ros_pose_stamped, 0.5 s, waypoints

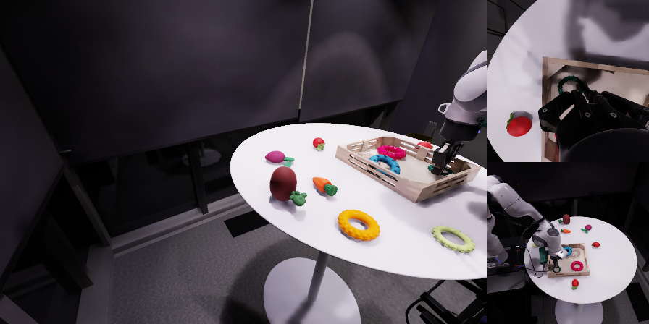R 459 -237 25, -2 2 -100, -1 100 2, 15. Camera 275 565 378, 77 -40 -49, -47 -88 -3
pose: {position: {x: 0.4590, y: -0.2368, z: 0.0248}, orientation: {x: 0.003, y: -1.000, z: -0.008, w: 0.008}}
gripper: {position: 0.0148}

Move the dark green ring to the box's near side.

pose: {position: {x: 0.4692, y: -0.2413, z: 0.0213}, orientation: {x: 0.002, y: -1.000, z: 0.002, w: 0.000}}
gripper: {position: 0.0000}
